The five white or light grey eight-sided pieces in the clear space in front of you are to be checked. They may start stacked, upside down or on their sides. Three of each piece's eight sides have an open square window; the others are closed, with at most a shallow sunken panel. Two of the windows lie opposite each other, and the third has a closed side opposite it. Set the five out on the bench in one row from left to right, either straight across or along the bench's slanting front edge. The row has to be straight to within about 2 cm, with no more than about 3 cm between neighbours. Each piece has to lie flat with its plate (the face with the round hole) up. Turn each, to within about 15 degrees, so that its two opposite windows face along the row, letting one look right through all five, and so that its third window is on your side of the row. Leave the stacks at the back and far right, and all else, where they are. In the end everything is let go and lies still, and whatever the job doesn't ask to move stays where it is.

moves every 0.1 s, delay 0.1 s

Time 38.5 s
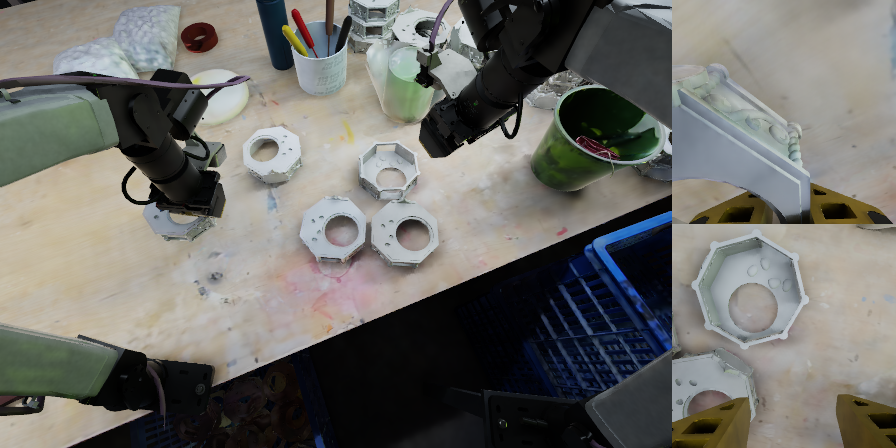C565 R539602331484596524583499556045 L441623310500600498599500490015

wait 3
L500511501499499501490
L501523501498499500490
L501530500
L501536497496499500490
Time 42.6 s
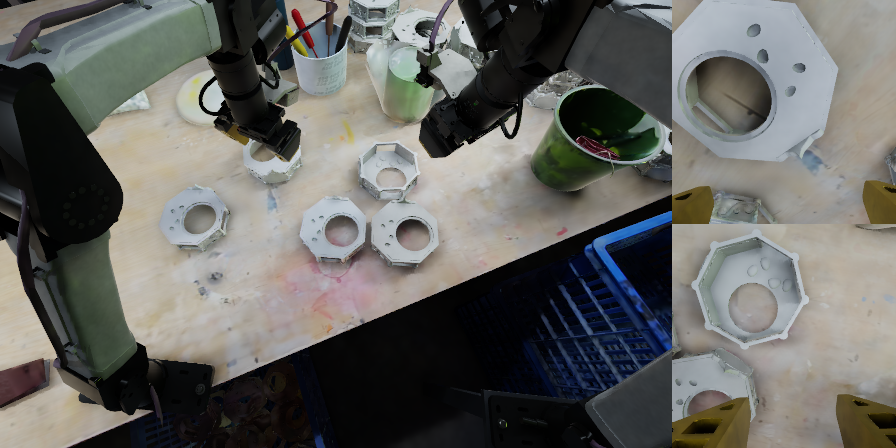C565 R539602331484596524583499556045 L465617339499600498588500453080

L510505508500508500500
L509504507501508500500
L509502506501507500500
L509502506502507499500
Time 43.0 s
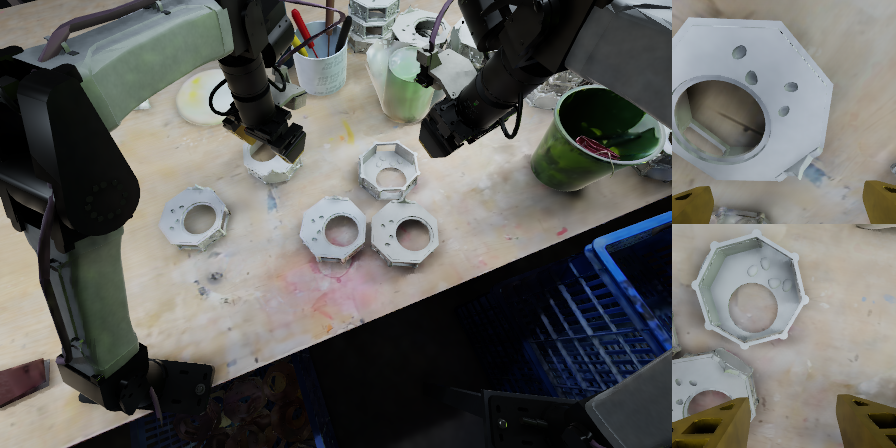C565 R539602331484596524583499556045 L467620341499600497585500448080

L509502508502506499500
L508502508502506499500
L508500507502505499500
L507498506502504499500
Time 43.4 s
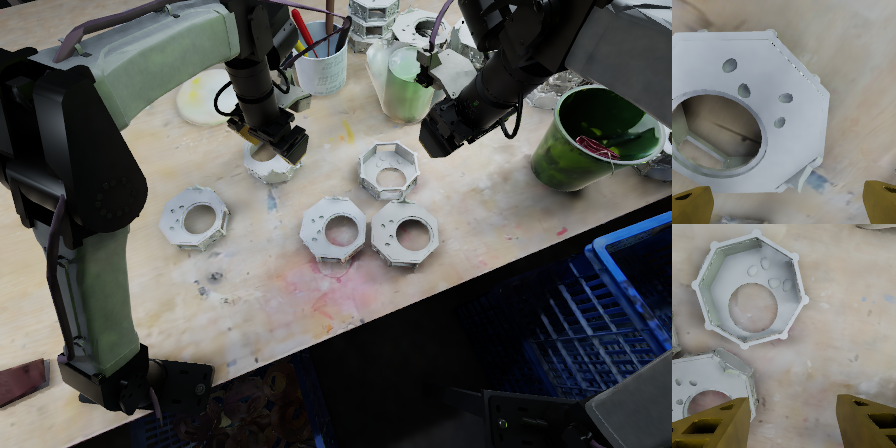C565 R539602331484596524583499556045 L468622342499600497583499444080

L506496505502503499500
L506496505502502499500
L505497504
L505497503
